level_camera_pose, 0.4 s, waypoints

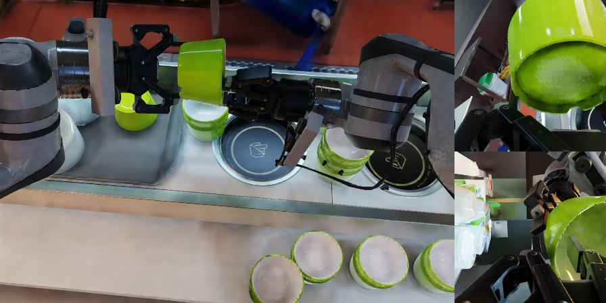R -23 546 425, -99 -14 6, 14 -99 0, 36. L -61 523 450, 92 30 25, -4 70 -71, 83. Camera 961, 0 88 48, 100 0 0
R494637356401486506514401500036 L485631363592530525496570429083

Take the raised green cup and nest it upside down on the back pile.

R506642359400503505497400501036 L463635372572562529476563426043
